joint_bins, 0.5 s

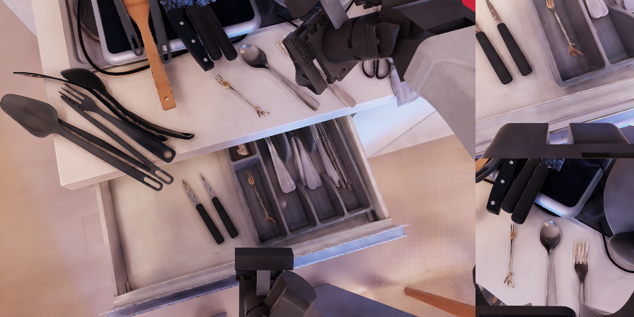R joints 0 132 117 -43 -19 -26, 542 -160 257, 49 33 -80, 55 -84 -1, 58. L joints -49 111 30 16 -16 -29, 206 21 70, 47 -11 -88, -26 -97 -1, 0. Camera 287 39 792, 25 -6 -97, -25 -97 0

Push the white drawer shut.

116 107 106 126 121 117 255 149 149 147 154 123 144 0
